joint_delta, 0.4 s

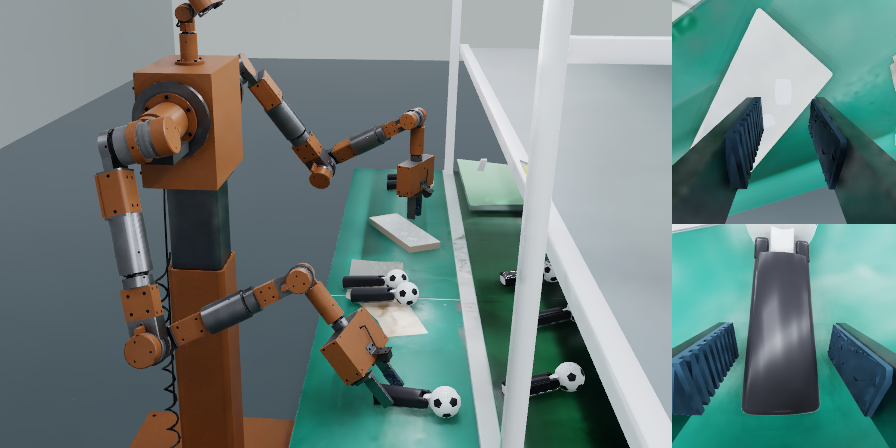R joints 104 -70 -94 -103 6 78 23, 487 -415 30, 62 -17 -76, -26 -96 0, 60. L joints -123 -75 107 -93 -26 119 5, 520 445 106, 0 -1 -100, -43 -90 1, 30. Camera 522 -1775 875, -10 93 -34, 99 11 0

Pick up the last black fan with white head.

R495500497509497483503501 L500500500500500500500499
